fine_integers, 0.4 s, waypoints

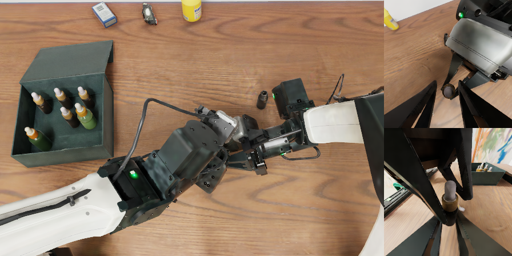R 245 -9 88, -22 94 -25, 98 22 -2, 22. L 250 -8 126, 60 -42 -68, -58 -82 -1, 39. Camera 6 -4 711, 44 7 -90, 5 -100 -5
24472,-899,8793,-12117,-14962,-9207,2200,24950,-755,12607,25512,-8167,11226,3884

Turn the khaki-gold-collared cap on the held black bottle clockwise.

24471,-886,8797,-12127,-14940,-9253,916,24540,-576,13207,25414,-8082,11391,3767
